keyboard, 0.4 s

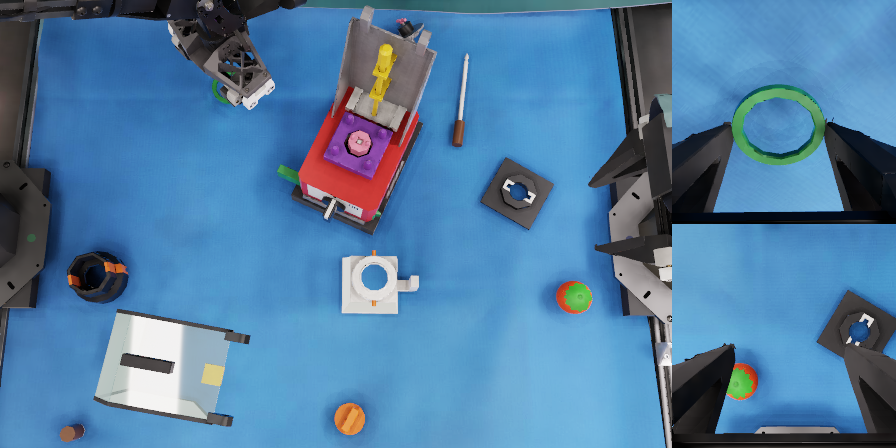R 272 564 140, -50 86 0, 1 1 100, 60. L -138 750 368, -2 100 -1, 70 0 -71, 49. Camera 790, 1 97 22, 100 -1 0

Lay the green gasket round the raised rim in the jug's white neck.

R> x1 L> a4 r34 s59 e6 x42
